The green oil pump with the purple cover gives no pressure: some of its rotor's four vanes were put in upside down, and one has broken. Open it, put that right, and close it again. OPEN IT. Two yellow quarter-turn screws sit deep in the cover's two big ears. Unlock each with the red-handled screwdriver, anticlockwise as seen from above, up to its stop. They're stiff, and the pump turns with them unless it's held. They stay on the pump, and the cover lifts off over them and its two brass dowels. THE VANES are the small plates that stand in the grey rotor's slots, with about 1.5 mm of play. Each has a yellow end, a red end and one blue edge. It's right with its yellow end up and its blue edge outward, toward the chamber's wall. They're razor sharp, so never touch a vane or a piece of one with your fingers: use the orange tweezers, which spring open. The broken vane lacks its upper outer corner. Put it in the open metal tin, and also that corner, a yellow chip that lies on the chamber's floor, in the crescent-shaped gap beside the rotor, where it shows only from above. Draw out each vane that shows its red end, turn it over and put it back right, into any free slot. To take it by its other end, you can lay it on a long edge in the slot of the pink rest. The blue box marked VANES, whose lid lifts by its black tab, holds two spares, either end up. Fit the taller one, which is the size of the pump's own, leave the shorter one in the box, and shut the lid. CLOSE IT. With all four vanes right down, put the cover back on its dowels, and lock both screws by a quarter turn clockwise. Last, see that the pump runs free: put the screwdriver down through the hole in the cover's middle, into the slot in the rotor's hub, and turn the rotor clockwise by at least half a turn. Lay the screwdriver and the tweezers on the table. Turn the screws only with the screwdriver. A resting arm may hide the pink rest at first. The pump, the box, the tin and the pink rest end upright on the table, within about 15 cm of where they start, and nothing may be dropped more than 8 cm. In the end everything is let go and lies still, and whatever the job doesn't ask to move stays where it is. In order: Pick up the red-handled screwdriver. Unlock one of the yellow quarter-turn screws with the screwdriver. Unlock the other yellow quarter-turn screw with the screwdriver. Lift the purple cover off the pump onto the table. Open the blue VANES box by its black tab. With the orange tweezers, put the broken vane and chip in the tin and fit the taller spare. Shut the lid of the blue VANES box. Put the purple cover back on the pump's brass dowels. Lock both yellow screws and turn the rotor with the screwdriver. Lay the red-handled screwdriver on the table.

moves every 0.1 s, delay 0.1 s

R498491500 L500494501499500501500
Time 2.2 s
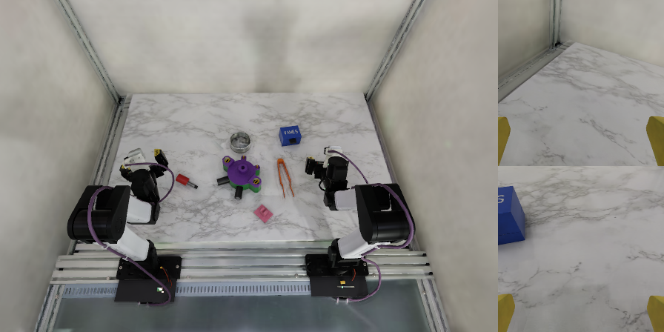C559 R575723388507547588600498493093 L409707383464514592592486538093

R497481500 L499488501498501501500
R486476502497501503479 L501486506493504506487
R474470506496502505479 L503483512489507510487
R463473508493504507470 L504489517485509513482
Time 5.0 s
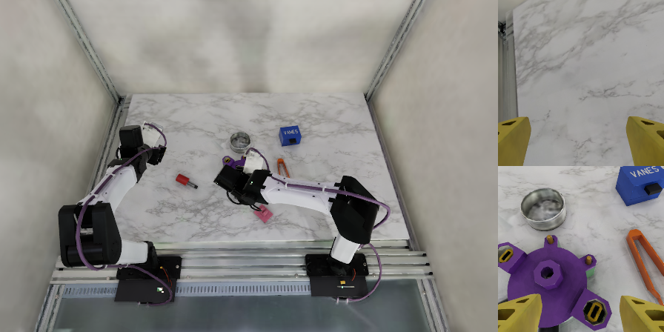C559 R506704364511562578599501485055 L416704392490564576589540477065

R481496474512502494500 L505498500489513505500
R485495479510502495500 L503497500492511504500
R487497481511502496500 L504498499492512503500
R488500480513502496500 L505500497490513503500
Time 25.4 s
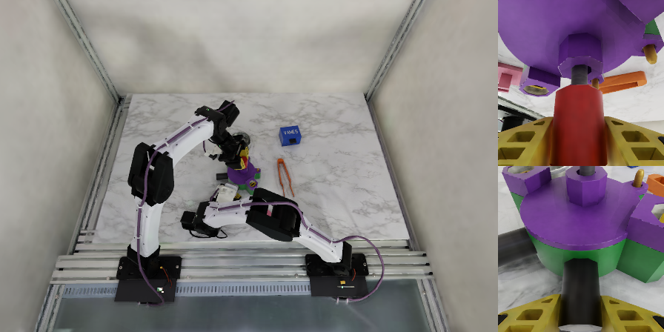C559 R489731356532543584594498465026 L501711376551584484530500595030

L500511502
L499509502
L500500500500500500490
hold
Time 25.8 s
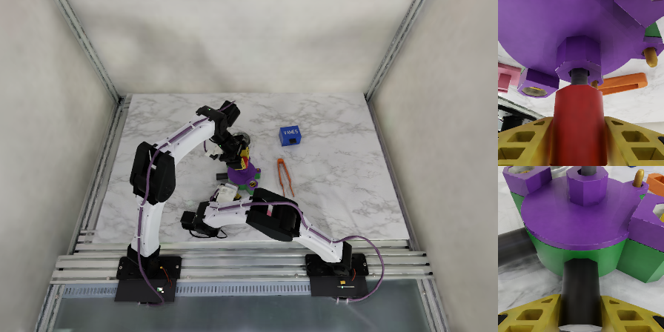C559 R489731356532543584594499465026 L501712376552584483530501595030

hold
hold
L500501500500500500527
L500501500500500500527
L500501499500500500519
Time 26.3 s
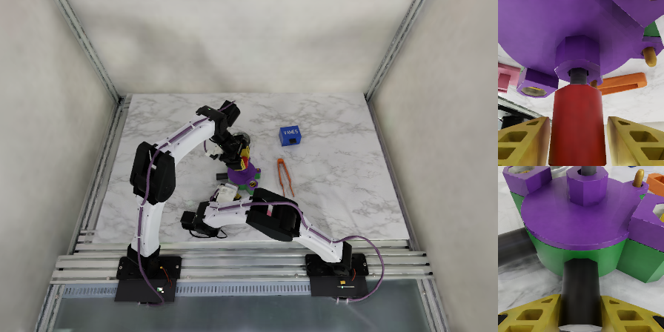C559 R489731356532543584594499465026 L502711376552584483530501595055

L499501499
hold
L499501498
L498501498501506502500
L498501498504512503500
L498501499506517504500
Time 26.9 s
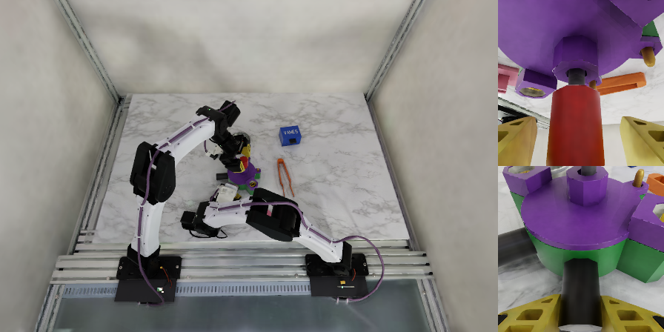C559 R489731356532543584594499465026 L502712377551584482532500595056

L497500498507521505500
L495499497508523506500
L493500496509524507500
L491501495509524508500
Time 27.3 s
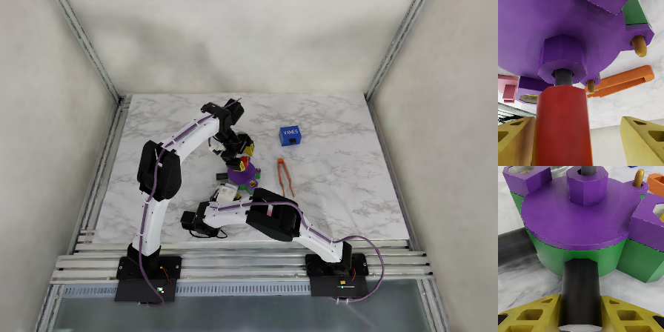C559 R489731356532543584594499465026 L503712377547586480549494587056

L490502495508524508500
L490502495508524508500
L489502495508524508500
L489502495509524509500
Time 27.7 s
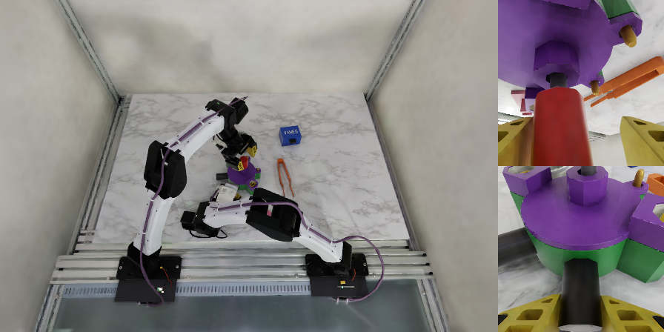C559 R489731356532543584594499465026 L503712377540589478566489574056

L489502496509524509500
L489502497509524509500
L489502497509525509500
L488502498509525508500
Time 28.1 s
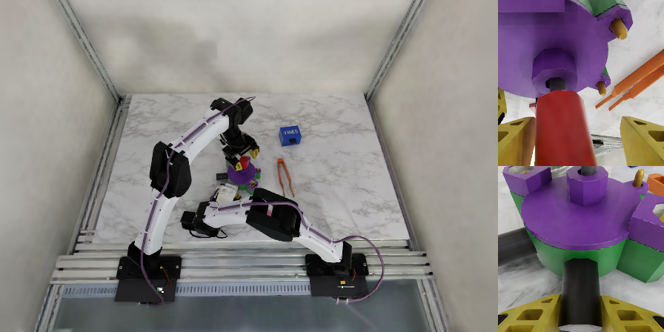C559 R489731356532543584594499465026 L503713377532592478580486558056

L488501498509525508500
L489501498510524508500
L489501499510524508500
L490501499511524507500
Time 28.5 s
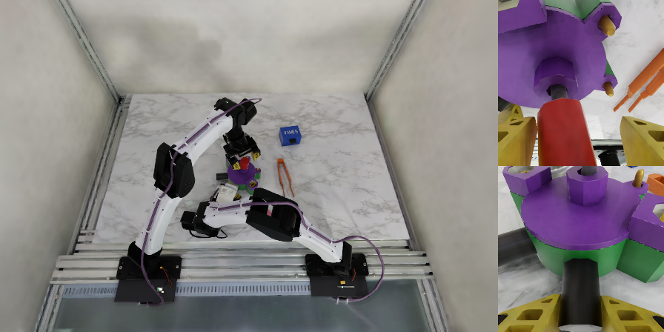C559 R489731356532543584594499465026 L503714376524595480591485539056

L490500500511524507500
L490500501511524507500
L490500502511524508500
L490499502511524508500
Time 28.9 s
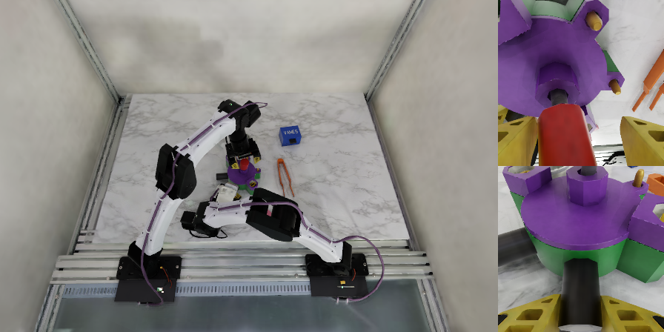C559 R489731356532543584594499465026 L502714376518597484597485519056

L490499502511525509500
L490498503510525509500
L490498503510525509500
L489497503509525510500
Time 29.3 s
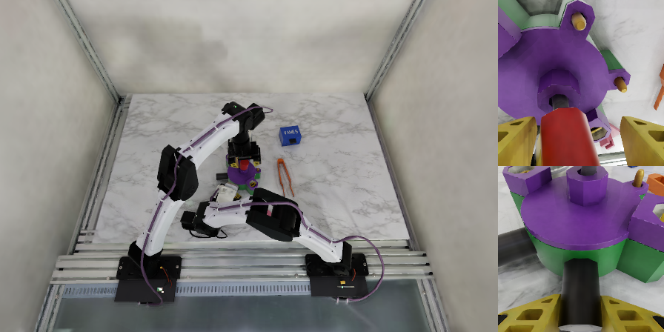C559 R489731356532543584594499465026 L502715376511599489599488497056

L489498503509524510500
L490498504510524510500
L490498504510525509500
L490498504508519508500
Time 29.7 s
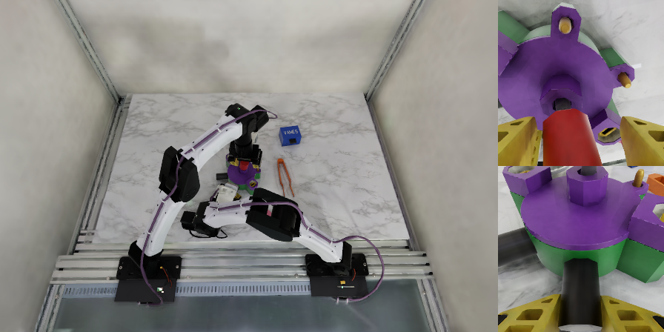C559 R489731356532543584594499465026 L502716375504600494597494476056

L491497504506513506500
L493493506506507504500
L494492506505505503500
L494492505505504503500
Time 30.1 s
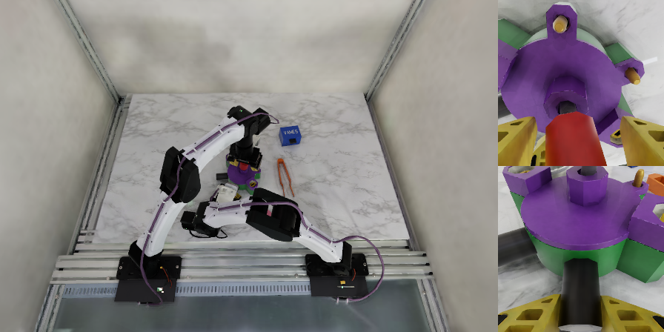C559 R489731356532543584594499465026 L501717375501600495595497468056

L494492505505504502500
L495492504504503502500
L497493503503502501500
L498492502
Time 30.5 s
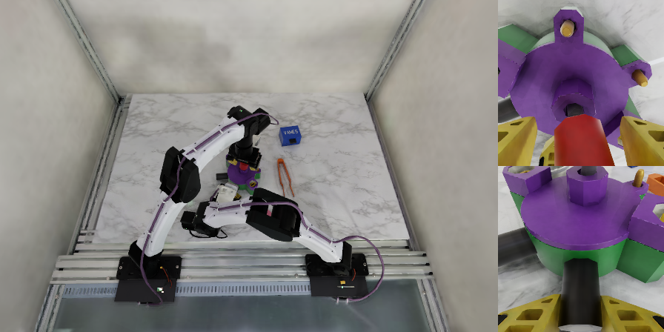C559 R489731356532543584594499465026 L499717376498600497594501465056

L500492501
L500493500
L501493499
L501493499
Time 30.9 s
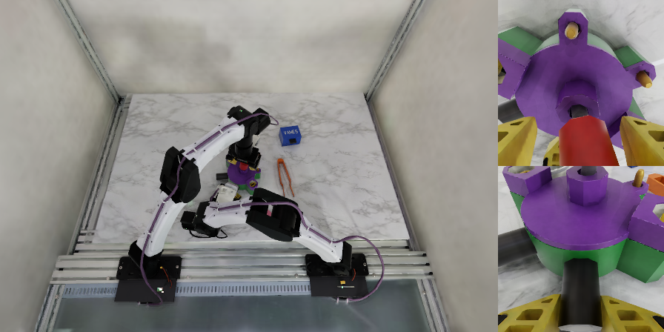C559 R489731356532543584594499465026 L499717376498600498593502465056

L501494499
L501497499
hold
hold
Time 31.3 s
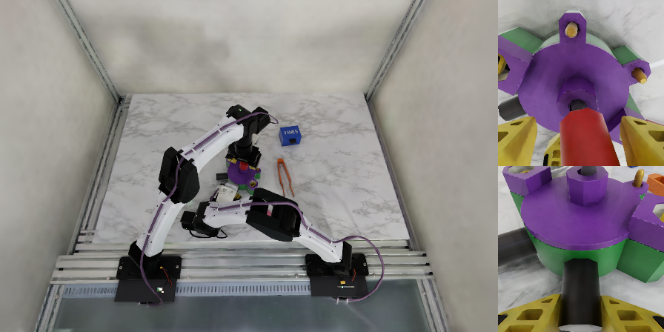C559 R489731356532543584594499465026 L499715376499600499593501464056

hold
L500500499500496500500
L500500498499492500500
L500500497499487501500
L499500496499484501500
L499501497499487501500
L498502497499491501500
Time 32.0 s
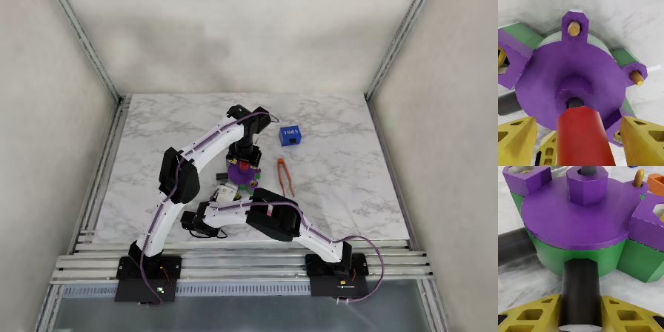C559 R489731356532543584594499465026 L500715376499600499596501474056

L498502498499494501500
L498502498499495501500
L498502498499496501500
L498502498499497501500
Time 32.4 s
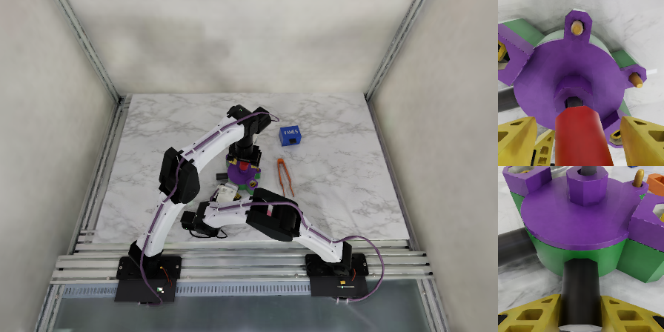C559 R489731356532543584594499465026 L500715376499600499597501477056

L498502498
L498502498
L498502498
L498502498
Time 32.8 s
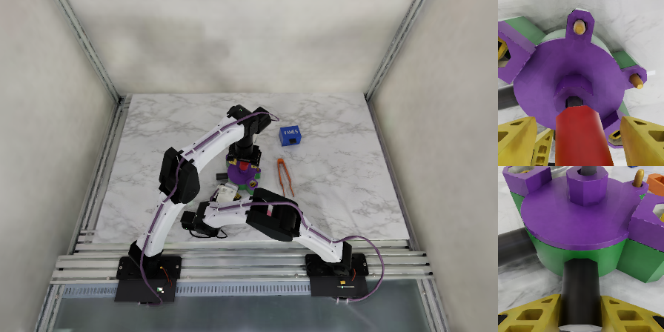C559 R489731356532543584594499465026 L500715376499600499598501479056

L498502498
L498502498
hold
hold
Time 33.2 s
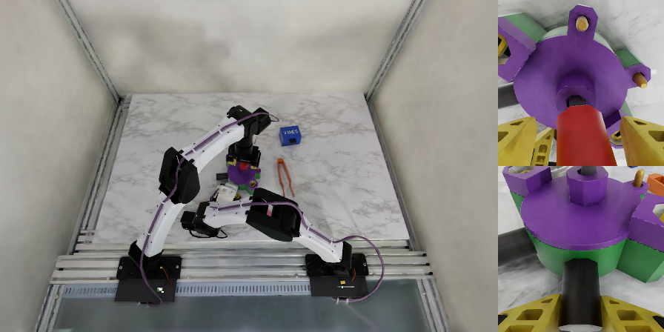C559 R489731356532543584594499465026 L499715375498600498598502479056

hold
hold
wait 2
L501500501500500500460
L501500501500500500460
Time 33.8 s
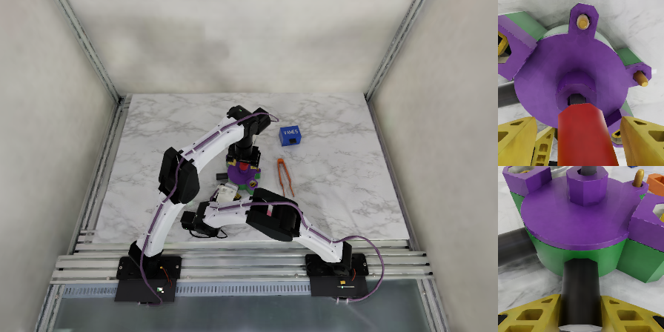C559 R489731356532543584594499465026 L499715375498600498598502479038

L501500501500500500463
L501500501500500500471
L501500501500500500471
L501500501500500500471
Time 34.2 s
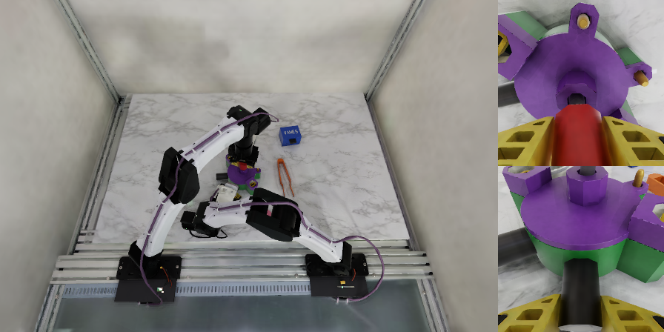C559 R489731356532543584594499465026 L499715375498600498598502479030

L501492501501500499490
L501485501502500498490
L501477501504500496490
L501471501506500495490
L501467501507500494490
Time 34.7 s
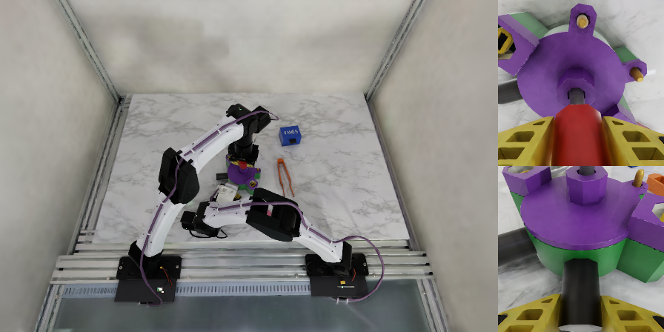C559 R489731356532543584594499465026 L499712375499600499598501479030

L501466502507500493490
L502472502506500494490
L502479503505500496490
L502483502504500496490
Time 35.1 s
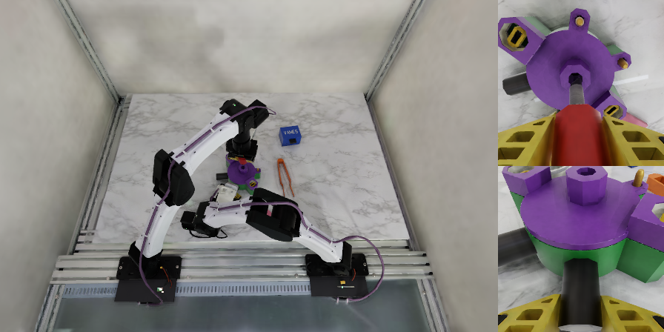C559 R489731356532543584594499465026 L499704375504600505598497479030

L501485502504500496490
L504489496504508497490
L508493491503515499490
L511499487502522500490
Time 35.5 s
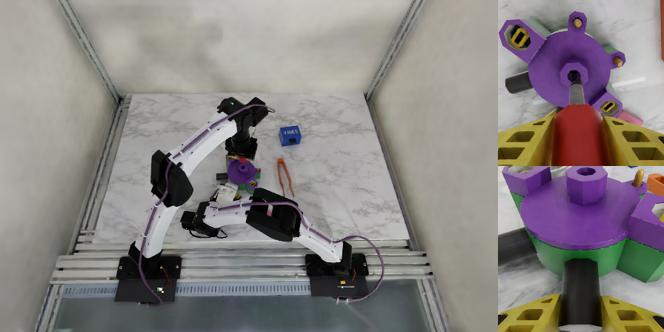C559 R489731356532543584594499465026 L500701374505600506597497476030

L514505486502527501490
L511508486501529502490
L511507487502530501490
L511504488502530500490
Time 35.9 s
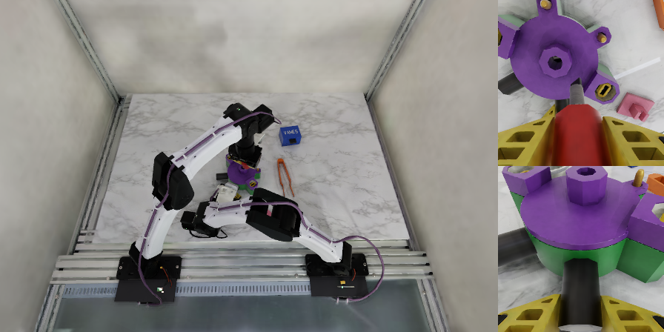C559 R489731356532543584594499465026 L503704368503600503588499453030

L511504488503530500490
L511503489503529499490
L510504490502527499490
L509503494502523498490
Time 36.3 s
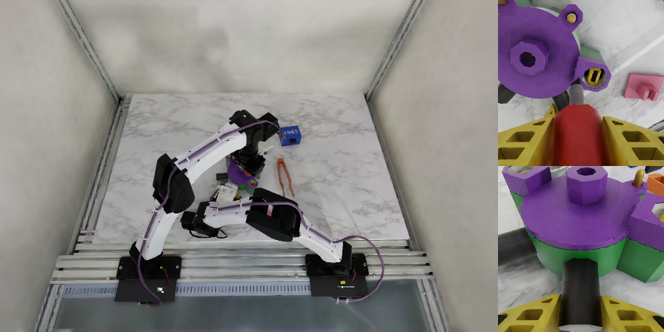C559 R489731356532543584594499465026 L505705362501600501572500431030

L508504498502517498490
L507506499502511498490
L508506499501508498490
L508507499501507499490
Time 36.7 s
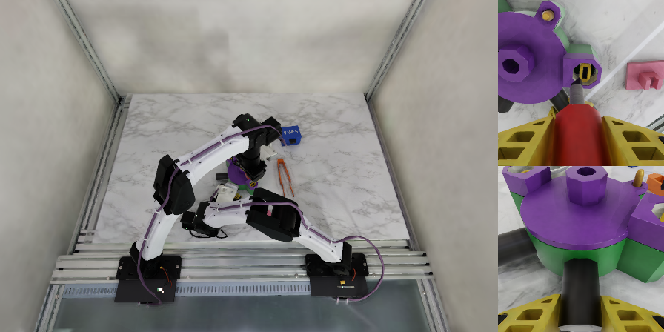C559 R489731356532543584594499465026 L505707360500600500564501423030

L508508499501506499490
L507508501501505499490
L506507502501504499490
L505507504501503499490
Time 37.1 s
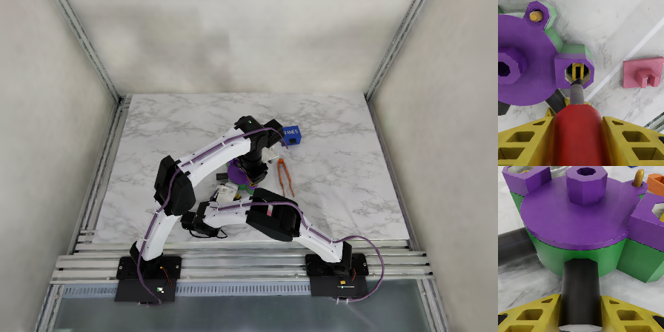C559 R489731356532543584594499465026 L506707359500600501561501421030

L504507504501503499490
L504507504501503499490
L504507504501503499490
L504507503
L502506503
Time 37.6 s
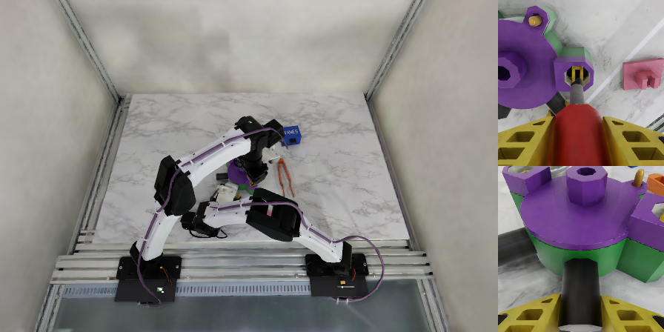C559 R489731356532543584594499465026 L507708360501600501560501420030

L502505502
L501504501
L500504500
L499504500
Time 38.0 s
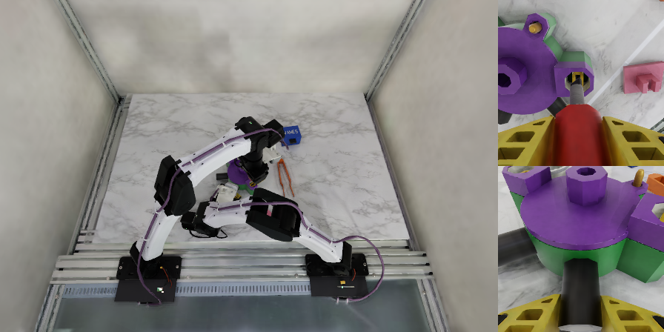C559 R489731356532543584594499465026 L508708360501600502559501419030

L499503500
L499502500
L499502500
L500502500
L500502500
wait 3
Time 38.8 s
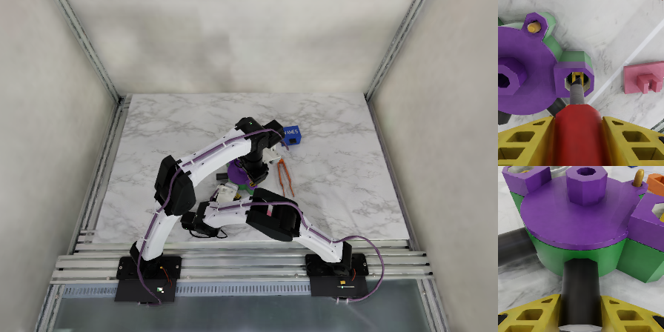C559 R489731356532543584594499465026 L508709360501600502559501419030

hold
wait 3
L498492502500498499490
L497485504
L494484508499491498490
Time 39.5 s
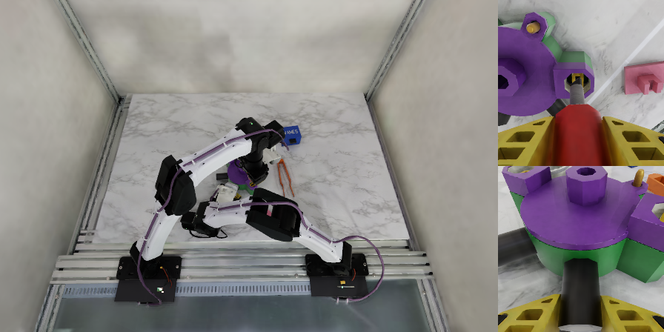C559 R489731356532543584594499465026 L508708360501600502559501419030

L491485511498484498490
L486491513497478498490
L484494515496474498490
L485495514496473497490
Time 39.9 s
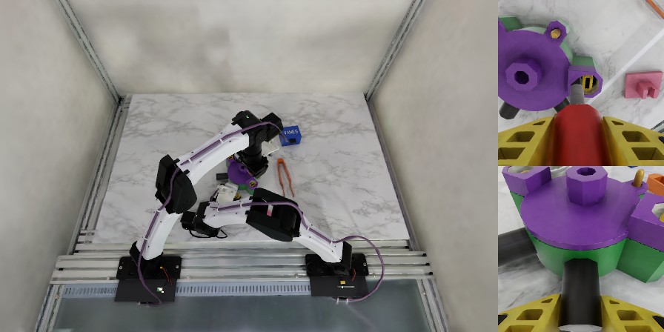C559 R489731356532543584594499465026 L506705365503600504570501428030

L488494514496472495490
L489494513495472494490
L490493514495472494490
L491493514496474494490
